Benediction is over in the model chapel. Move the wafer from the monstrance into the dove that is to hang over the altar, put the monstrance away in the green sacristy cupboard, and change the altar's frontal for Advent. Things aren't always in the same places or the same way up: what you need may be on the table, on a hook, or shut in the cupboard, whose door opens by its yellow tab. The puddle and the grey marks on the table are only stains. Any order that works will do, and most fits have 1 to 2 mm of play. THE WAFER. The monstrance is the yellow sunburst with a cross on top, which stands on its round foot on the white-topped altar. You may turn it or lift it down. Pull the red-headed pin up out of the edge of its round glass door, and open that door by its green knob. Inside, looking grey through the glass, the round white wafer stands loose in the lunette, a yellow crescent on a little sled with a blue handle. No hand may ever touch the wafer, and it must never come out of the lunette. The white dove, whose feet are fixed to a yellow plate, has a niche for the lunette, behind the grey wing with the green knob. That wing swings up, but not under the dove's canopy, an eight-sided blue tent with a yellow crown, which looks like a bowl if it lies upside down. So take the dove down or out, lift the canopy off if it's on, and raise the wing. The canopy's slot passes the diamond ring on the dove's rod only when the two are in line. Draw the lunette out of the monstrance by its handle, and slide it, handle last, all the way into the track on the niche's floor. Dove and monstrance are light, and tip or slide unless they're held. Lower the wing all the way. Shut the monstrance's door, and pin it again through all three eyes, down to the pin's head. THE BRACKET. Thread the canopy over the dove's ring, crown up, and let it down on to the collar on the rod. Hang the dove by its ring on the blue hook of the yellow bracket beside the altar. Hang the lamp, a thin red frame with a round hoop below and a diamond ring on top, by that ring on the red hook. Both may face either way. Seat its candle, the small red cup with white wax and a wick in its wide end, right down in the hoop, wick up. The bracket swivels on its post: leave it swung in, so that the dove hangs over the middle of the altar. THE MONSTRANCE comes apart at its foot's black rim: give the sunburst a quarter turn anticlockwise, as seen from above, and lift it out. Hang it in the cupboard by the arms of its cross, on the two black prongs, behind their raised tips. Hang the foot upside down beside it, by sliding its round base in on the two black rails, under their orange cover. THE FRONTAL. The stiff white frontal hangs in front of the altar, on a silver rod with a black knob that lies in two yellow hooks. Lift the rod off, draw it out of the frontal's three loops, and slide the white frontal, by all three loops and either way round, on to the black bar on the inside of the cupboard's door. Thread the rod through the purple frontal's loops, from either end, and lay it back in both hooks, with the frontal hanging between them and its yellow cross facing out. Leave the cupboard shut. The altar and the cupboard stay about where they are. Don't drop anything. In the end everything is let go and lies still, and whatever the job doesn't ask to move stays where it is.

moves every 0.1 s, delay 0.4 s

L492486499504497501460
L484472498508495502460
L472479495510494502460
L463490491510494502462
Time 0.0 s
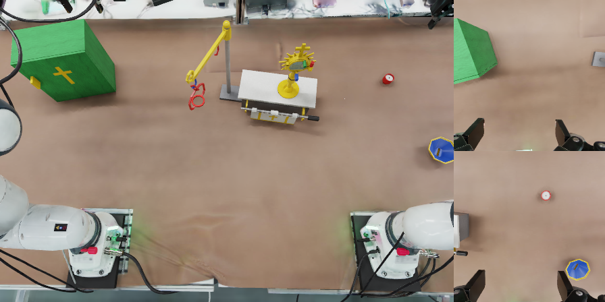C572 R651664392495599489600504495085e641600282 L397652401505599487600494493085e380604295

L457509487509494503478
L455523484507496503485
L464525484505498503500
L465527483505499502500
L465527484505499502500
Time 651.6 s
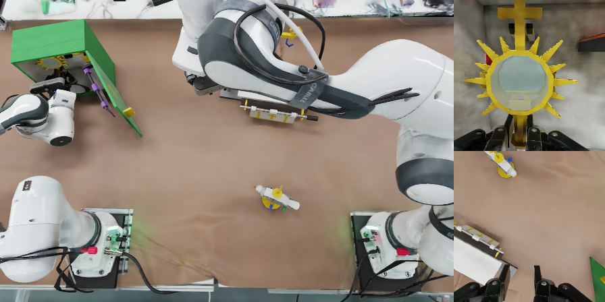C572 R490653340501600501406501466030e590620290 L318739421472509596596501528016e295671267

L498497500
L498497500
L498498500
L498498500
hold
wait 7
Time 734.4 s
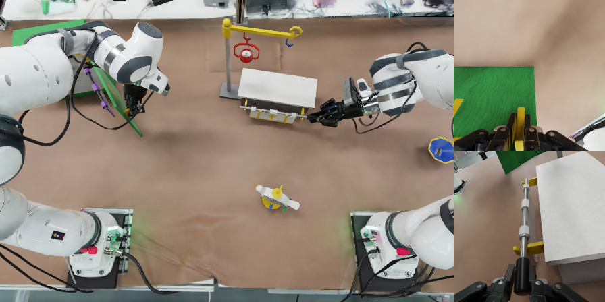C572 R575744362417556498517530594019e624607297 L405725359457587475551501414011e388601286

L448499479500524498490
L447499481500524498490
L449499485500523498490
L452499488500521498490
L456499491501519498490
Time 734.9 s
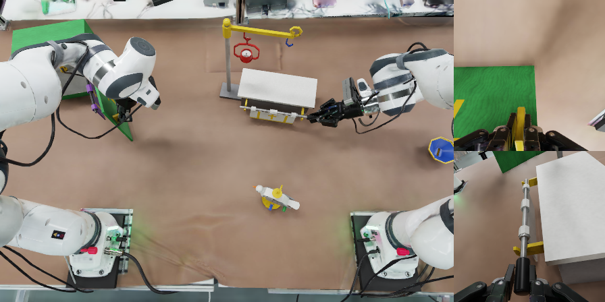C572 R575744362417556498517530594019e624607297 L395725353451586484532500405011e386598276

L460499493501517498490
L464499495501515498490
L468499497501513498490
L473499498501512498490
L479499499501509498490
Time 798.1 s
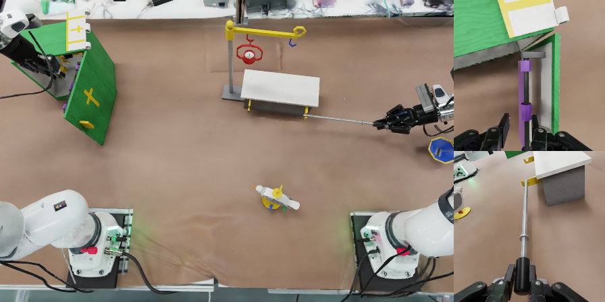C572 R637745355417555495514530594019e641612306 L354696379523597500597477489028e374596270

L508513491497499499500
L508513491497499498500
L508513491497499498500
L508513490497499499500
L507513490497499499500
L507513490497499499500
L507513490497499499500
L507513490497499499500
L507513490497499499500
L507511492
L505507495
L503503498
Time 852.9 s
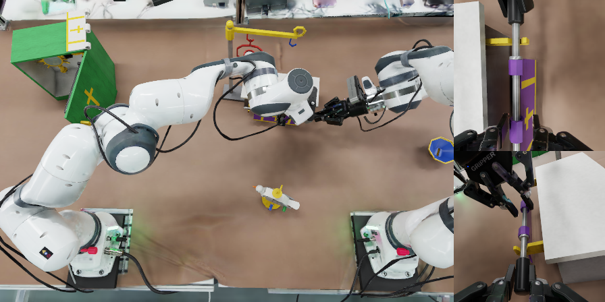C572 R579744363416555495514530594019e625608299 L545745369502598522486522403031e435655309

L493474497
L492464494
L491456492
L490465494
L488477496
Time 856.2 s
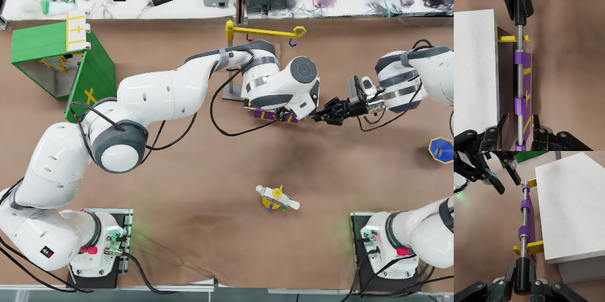C572 R579744364416555496515530594023e624608299 L542732367500598521486521403031e433647308

R498500492 L503501502
R498499492 L503501502
R498499492 L503501502
R498499492 L503501502
R498499492 L503501502
R500498493 L503501502
R503496493 L503501501
R506494493 L503501501
R510492493 L503501501
R518486494 L503501501
R526480494 L503501501
R532474495 L504501501
R534469496 L504501500
R525471497 L503501500
R516474496 L503501499
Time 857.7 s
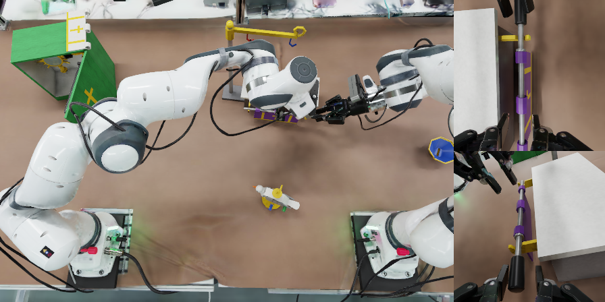C572 R581745365417555496515530594034e625609300 L542732367500598521486521403031e433647308

R505479491 L502501500
R499483487498498501500 L502501500
R497485486498497501500 L502501500
R497485486498498501500 L502501500
R497485486498498501500 L502501500
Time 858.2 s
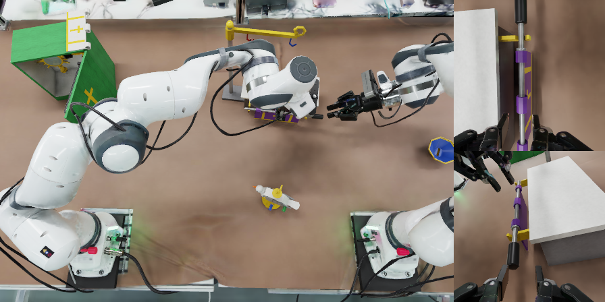C572 R591741368417556498516528595034e629607298 L542732367500598521486521403031e433647308

R497485486498498501500 L502501500
R497485486498498501500
R497485486498498501500
R497485486498498501500
R496485488
R497487490
R498491493
R500495495
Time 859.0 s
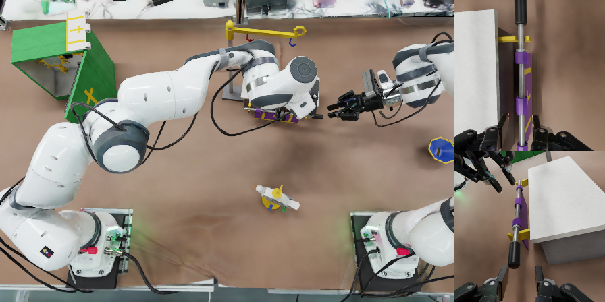C572 R591740367417556496515529595034e629607298 L542733367501598521486521403031e433647308

R500498497
R500499498
R500499498
R500499498
R501499498
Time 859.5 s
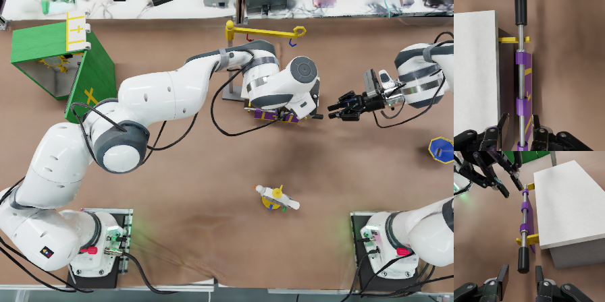C572 R590737365417555495514530594034e631605295 L543733367501598521486521403031e433647308

R501499498
R501499498
R501499498
R501498498
R500498499
R500498499
R499498499
hold
R509493499
R519487498499500500500
R532486495496504501492
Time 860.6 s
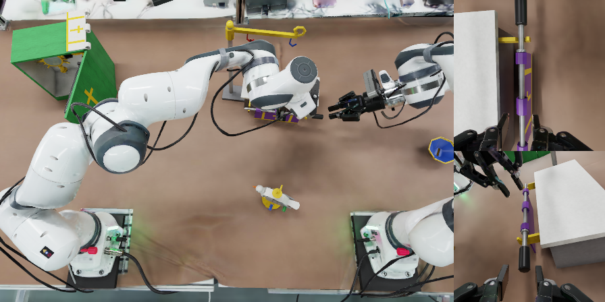C572 R591737364417555495514530594034e631605294 L543733367501598521486521403031e433647308

R541486492493509501492
R543489489492511502493
R545492486491513502500
R544493485490514502500
R543494486490514502500
R543494486490514502500
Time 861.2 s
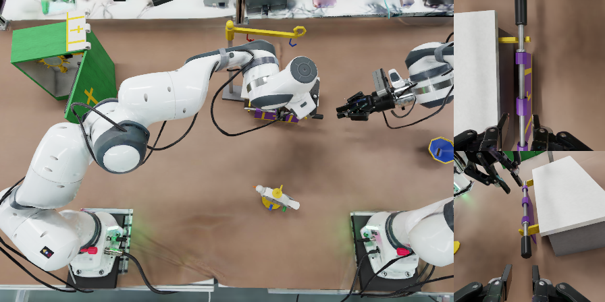C572 R600735363417556495518534592026e634604292 L543733367501598521486521403031e433647308

R544494487490514502500
R543495488490514501500
R543495489490514501500
R544494489489514501500
R543494489490514501500
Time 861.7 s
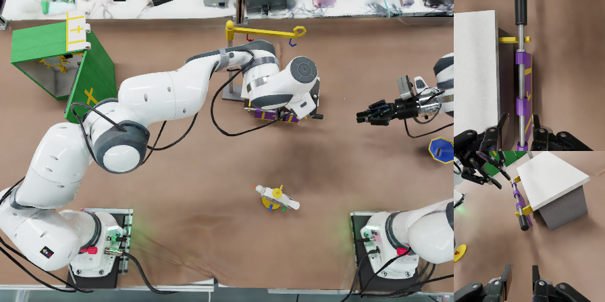C572 R617734357417555502532546583026e640602289 L543733367501598521486521403031e433647308

R545494489490514501500
R546495489490514501500
R546495489489514501500
R547496489489514500500
R548496490489513500500
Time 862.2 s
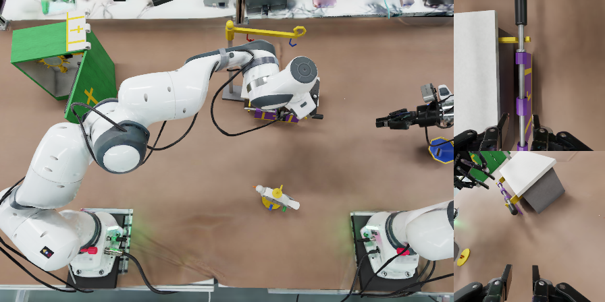C572 R633734352418556508546557568026e645601286 L543733367501598521486521403031e433647308

R549496491489513500500
R551496491489513500500
R553498491489513499500
R554500490489512498500
R542502493491508498500
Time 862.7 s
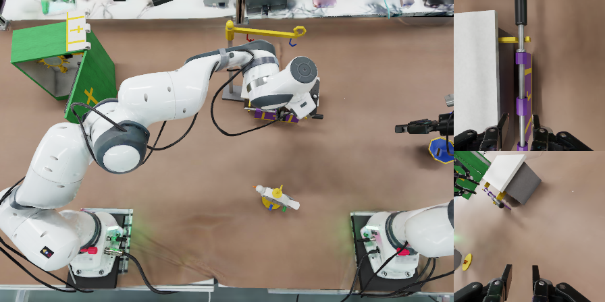C572 R649734346419557514556566550026e649601284 L543733367501598521486521403031e433647308

R542505492491508498500
R545507491490508498500
R551509488488510498500
R543509490490507498500
R545509489490507498500
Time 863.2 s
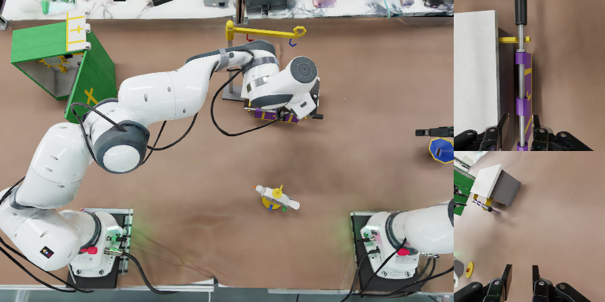C572 R665732341422559521562571532026e652601282 L543733367501598521486521403031e433647308

R547509488490508498500
R553509487489510497500
R544508490491507497500
R545509489491507498500
R546509488491508498500
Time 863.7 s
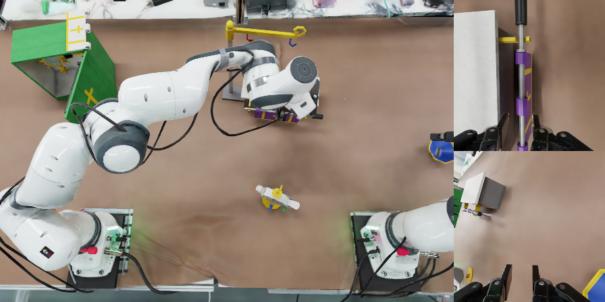C572 R677732337425561525566573517026e654602285 L543733367501598521486521403031e433647308

R552511486490510498500
R543510489492508498500
R545511489492508499500
R546512490491509499500
R552513490490511500500
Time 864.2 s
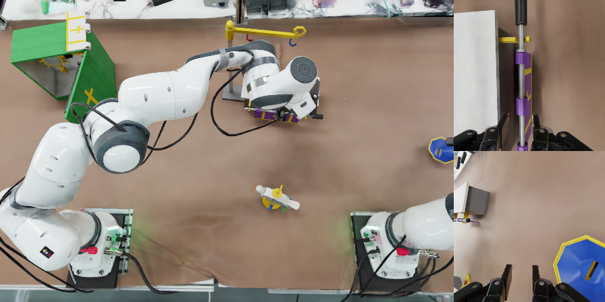C572 R689733333429565528568573504026e656604289 L543733367501598521486521403031e433647308

R544513494492509500500
R546515494492510501500
R545516494492510501500
R544517495492510501500
R539517496493508501500
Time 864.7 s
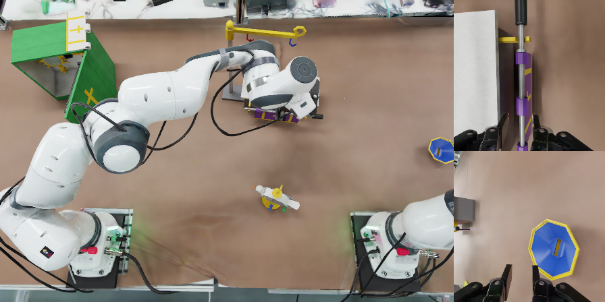C572 R705734326433568530568572487026e660609295 L543733367501598521486521403031e433647308

R529521501495506502500
R520525506496505502500
R513524508497503501500
R507523509497502501500
R504521510
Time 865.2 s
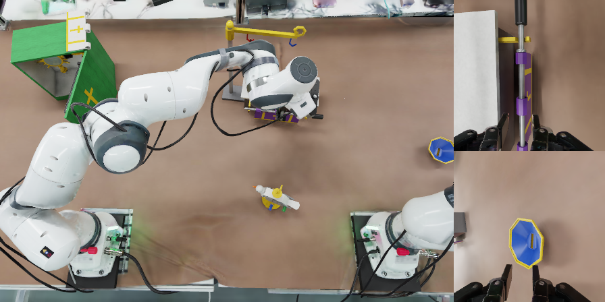C572 R716736321437570532565571473026e666614301 L543733367501598521486521403031e433647308

R504519511
R504518510
R503519510
R502520509
R503520509
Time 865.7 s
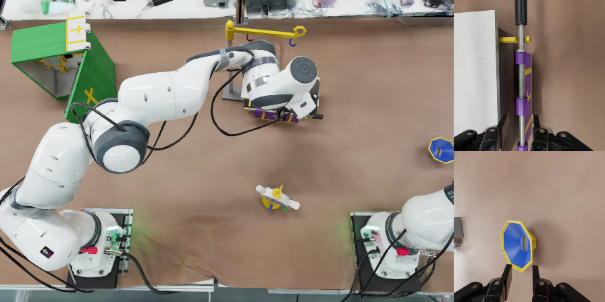C572 R718740321436570532562571468026e668618304 L543733367501598521486521403031e433647308

R504518507
R505517506
R506516505
R506515505
R506515505
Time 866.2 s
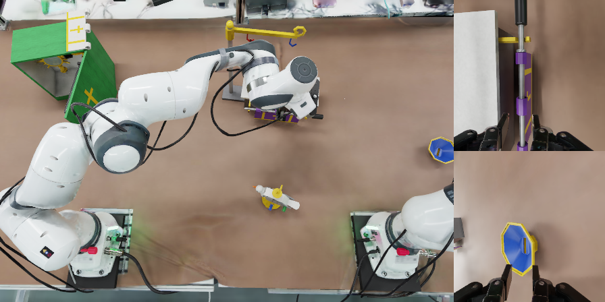C572 R717742323436569532561572468026e668619305 L543733367501598521486521403031e433647308

R505514504
R504512503
R505511504
R505510504
R505509504
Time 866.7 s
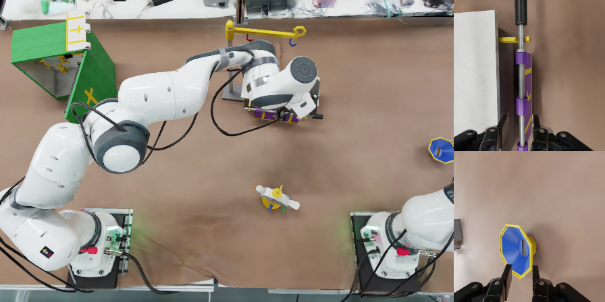C572 R717743324436570533561572467026e669619306 L543733367501598521486521403031e433647308

R505509503
R505509503
R505509503
R505509503
R505509503
R504509503
R503507502
R503505501
R503502501
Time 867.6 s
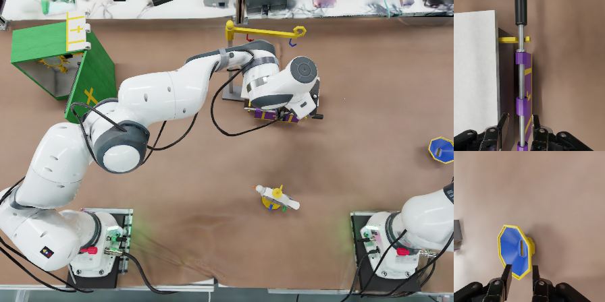C572 R717744324436570533561572467026e669620307 L543733367501598521486521403031e433647308

R503500501
R503499501
R503499501
R503499501
R503499501
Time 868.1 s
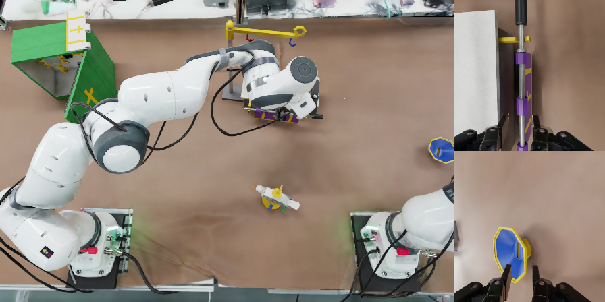C572 R717746324437570532561571466026e669621308 L543733367501598521486521403031e433647308

R503500500
R502500500
hold
hold
hold
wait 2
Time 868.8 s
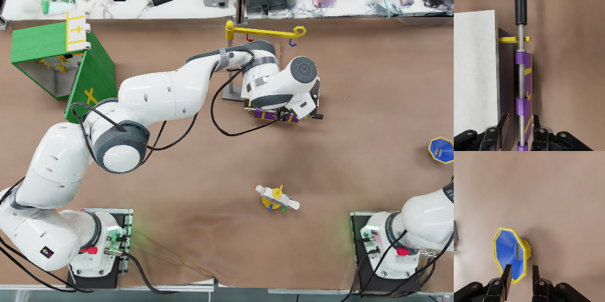C572 R718746325437571532562571467026e669621308 L543733367501598521486521403031e433647308

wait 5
R494506502
R489512504501499500500
R483518506
R480521505
R482519503
R484517502
R486513503
R487511503
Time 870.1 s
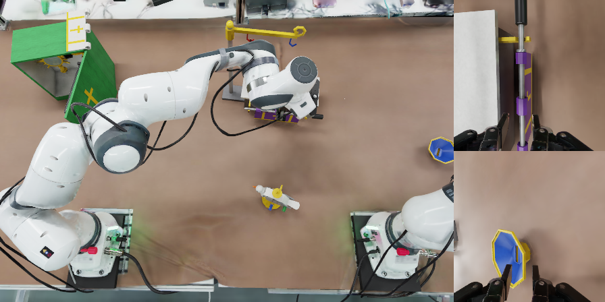C572 R717748326437570533563571468026e669622309 L543733367501598521486521403031e433647308

R489508502
R489508502
R489508502
R488509502
R487509502
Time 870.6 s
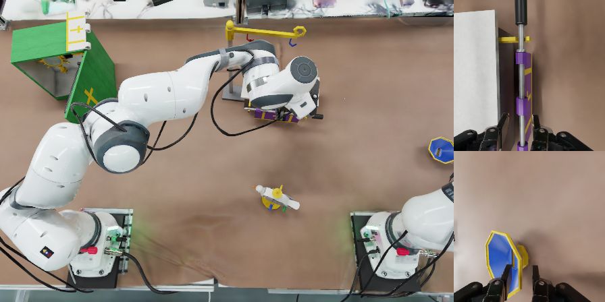C572 R713753327436570532562572468026e669624312 L543733367501598521486521403031e433647308

R489508501
R490506500
R492504499
R493503499
R493503499
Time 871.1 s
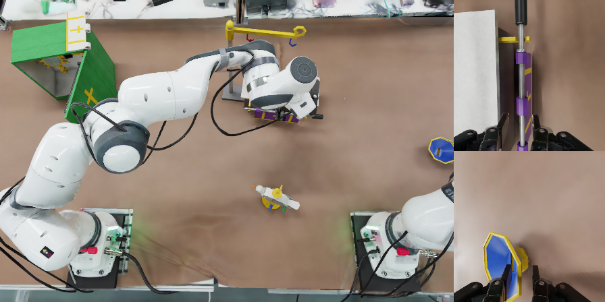C572 R711755328436570532562572469026e668625312 L543733367501598521486521403031e433647308

R493502499
R494502500
R495500501
R497498501
R498498501
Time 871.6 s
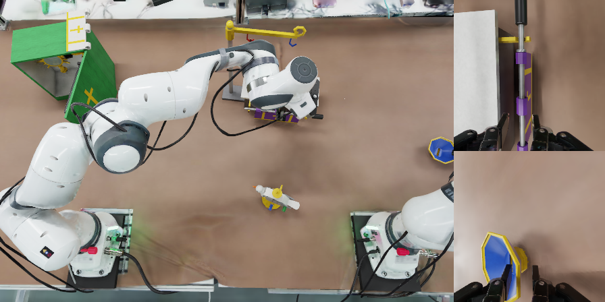C572 R711756328436570532563571468026e668625313 L543733367501598521486521403031e433647308

R498498501
R498498501
R498498500
R498498500
R498497501
R498497501
R498497501
R498497501
R498497501
R498497501
R499496501
R499496501
R500496501
R500496501
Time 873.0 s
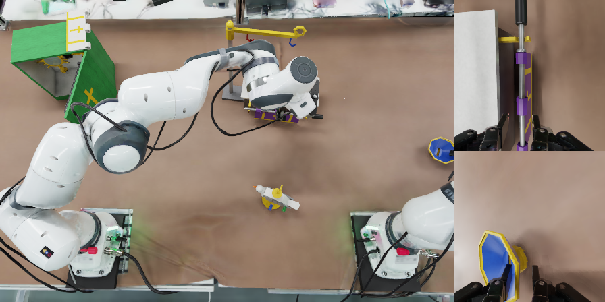C572 R709758328437571531563571468026e667625313 L543733367501598521486521403031e433647308

R500495501501500500474
R500495501501500500474
R500495501501500500476
R500496501501500500492
R503499499499500499495
R501499499499500500495
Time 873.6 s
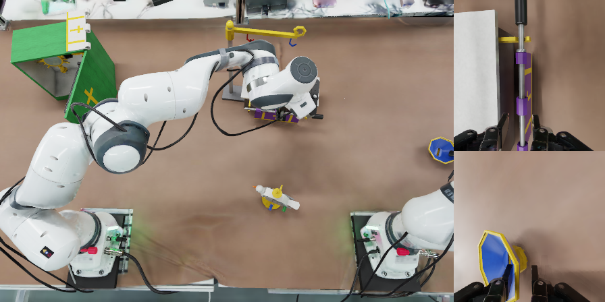C572 R709758328437571531563571468016e667625313 L543733367501598521486521403031e433647308

R501499499499500500495
R501499498
R501499499
R501499499
R501499499
R501499499
R501499498
R501499499
R501499499
R501499499
R501499498
R501499499
R501499499
R501499499
R501499499
R501499499
R501499499
R501499499
R501492499
R501484499
R500477499
R498471501
R495468502
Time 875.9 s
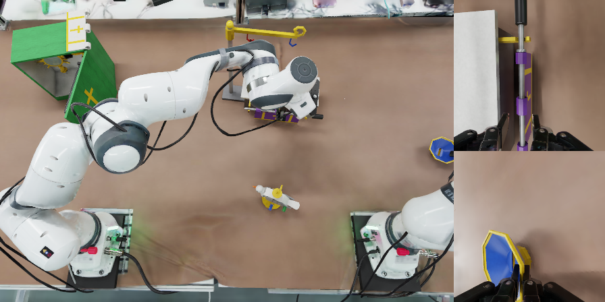C572 R709757329437571532563571469005e667624313 L543733367501598521486521403031e433647308

R493467502
R491474502502501503495
R490481502502501503495
R490488501501501504495
R491493500500500504495
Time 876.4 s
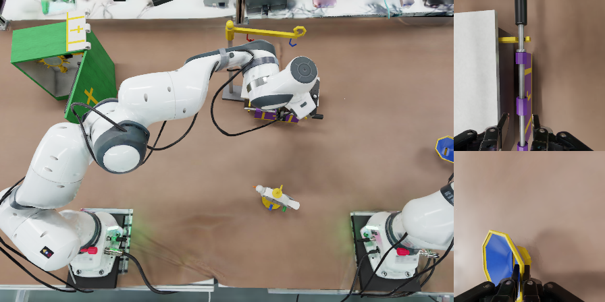C572 R712751328438573530565569468005e665621310 L543733367501598521486521403031e433647308

R492494500500500503495
R493494500500500503495
R493494501
R494494501
R494494501
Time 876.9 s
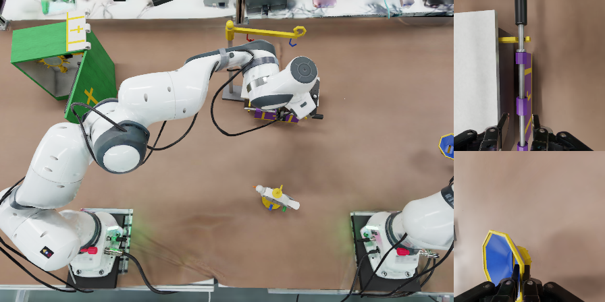C572 R711747328439572532565569468005e663618307 L543733367501598521486521403031e433647308

R494494501
R494494501
R494494501
R494494501
R495495500
R497496500
R499497500
R499498500
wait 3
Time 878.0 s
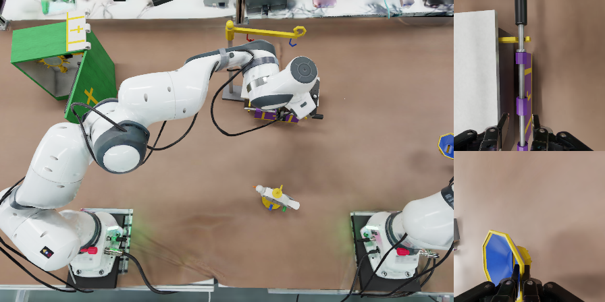C572 R709746328437571531563570468005e663617307 L543733367501598521486521403031e433647308

hold
R491488502500500503495 L500489498501501500500
R483477505499501506495 L499479496
R472472510499501510495 L498475494504505501527
R464471515499502512495 L497474494506508503527
R461474517498502513495 L495478493508511504527
R459476515497501513495 L493483491509514505514
R459477513495501513495 L492487489510515506500
R461477512495501512495 L492488490510516506500
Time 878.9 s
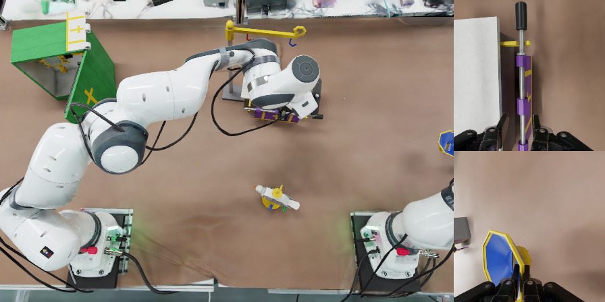C572 R705741329433568531559573467005e661615305 L544730366502598521486521403031e433646307

R461476511493501512495 L494487490511517505500
R461475510492501511495 L495486490511518504500
R462474509492500511495 L495486491512518504500
R461473508491500511495 L495485490512518504500
R461473507490500510495 L495485490512518505500
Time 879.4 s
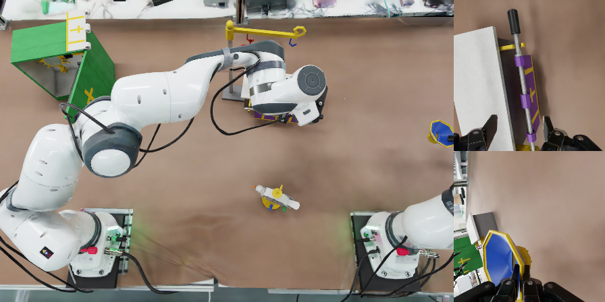C572 R688731335421555528543582462005e657611301 L544722364500595532471531409058e432640304

R463474506489500510495 L495485490511518505500
R462472505488500509495 L496483489511518505500
R462471505487500509495 L498482488512519504500
R466473504488500508495 L498483489511517504500
R465472504487500508495 L499481487511518504500
